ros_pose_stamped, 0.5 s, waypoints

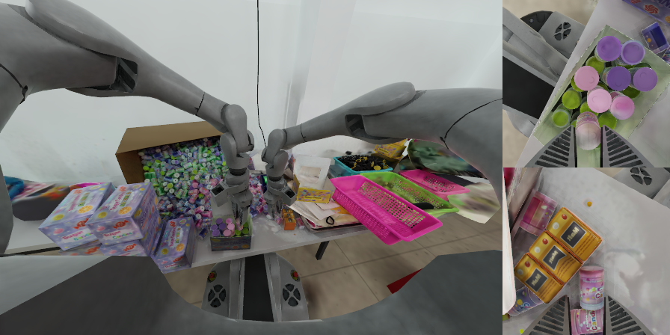R 257 -108 43, 9 -11 -99, -63 76 -14, 37. L 152 65 124, 2 1 -100, 79 62 2, 27. Base. Camera -241 24 603, 86 -1 -50, -1 -100 0
right_pose: {position: {x: 0.2566, y: -0.1085, z: 0.0429}, orientation: {x: -0.338, y: 0.939, z: -0.068, w: 0.024}}
right_gripper: {position: 0.0373}
left_pose: {position: {x: 0.1520, y: 0.0652, z: 0.1245}, orientation: {x: 0.438, y: 0.899, z: 0.009, w: 0.006}}
left_gripper: {position: 0.0273}
base: {forward: 0.0000, left: 0.0000, turn_left: 0.000}

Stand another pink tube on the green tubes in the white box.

right_pose: {position: {x: 0.2586, y: -0.1045, z: 0.0349}, orientation: {x: -0.340, y: 0.937, z: -0.068, w: 0.028}}
right_gripper: {position: 0.0385}
left_pose: {position: {x: 0.1520, y: 0.0652, z: 0.1125}, orientation: {x: 0.437, y: 0.899, z: 0.008, w: 0.007}}
left_gripper: {position: 0.0245}
base: {forward: -0.0001, left: 0.0000, turn_left: 0.001}
